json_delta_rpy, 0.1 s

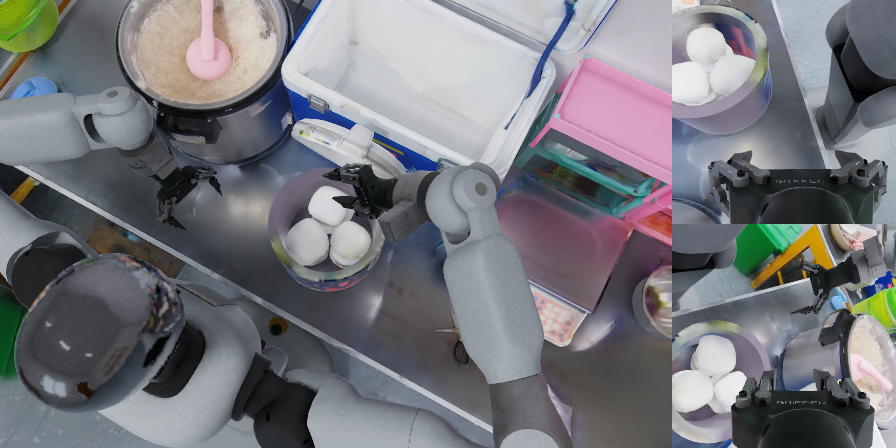R 361 -79 417, -3 71 -70, 41 65 64, 46. L 235 158 237, -11 -41 -90, -97 24 0, 101. Camera 76 -245 1397, 23 12 -97, 48 -88 0

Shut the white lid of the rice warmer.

{"right": {"position": {"x": 15.1, "y": -1.4, "z": 12.3}, "rotation": {"roll": 1.5, "pitch": 0.5, "yaw": -1.0}, "grip": 0.33}, "left": {"grip": 1.00}}
